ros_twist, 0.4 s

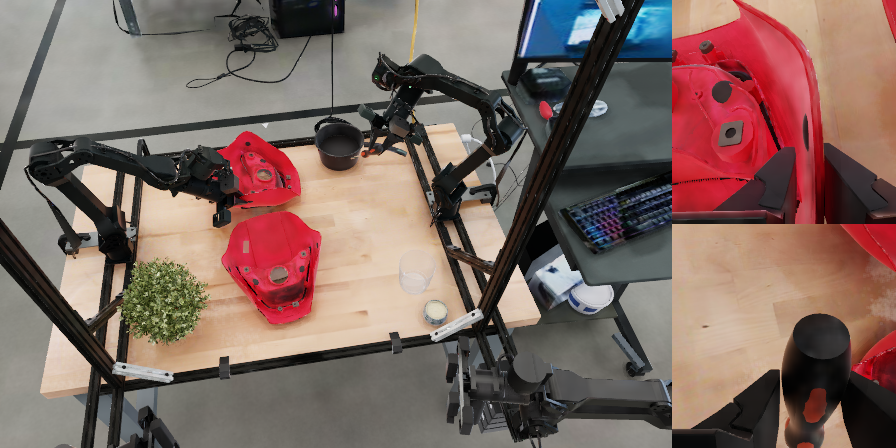R 74 -253 232, -29 54 -79, 22 84 49, 23. L 65 110 105, 17 -69 -70, -95 7 -30, 7. Camera -888 5 1172, 61 -10 -79, -16 -99 0

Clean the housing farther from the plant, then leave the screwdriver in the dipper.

right_twist: {linear: {x: 0.089, y: -0.001, z: -0.005}, angular: {x: 0.05, y: -0.13, z: 0.11}}
right_gripper: {position: 0.000}
left_twist: {linear: {x: 0.000, y: 0.000, z: 0.000}, angular: {x: 0.00, y: 0.00, z: 0.00}}
left_gripper: {position: 0.000}
